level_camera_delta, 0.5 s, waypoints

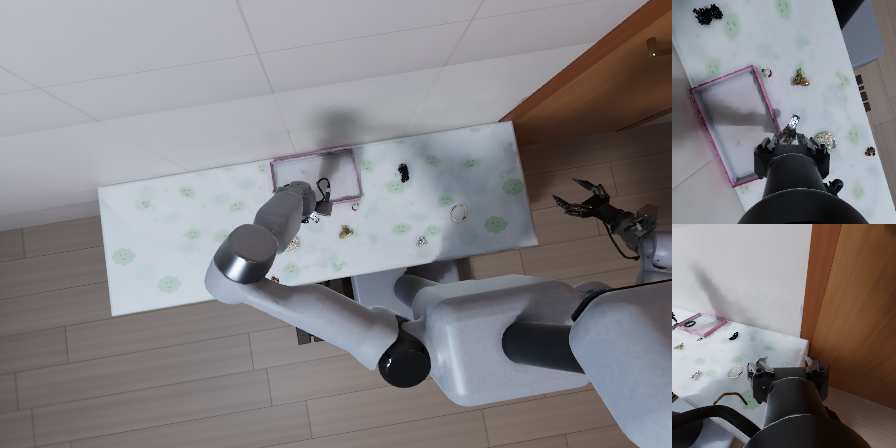R 712 1054 197, -45 62 65, 84 3 54, 88. L -100 1206 135, 0 100 -1, -17 -1 -98, 37. Camera 1284, 0 100 8, 100 0 0

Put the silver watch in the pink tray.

L500508560501485501496
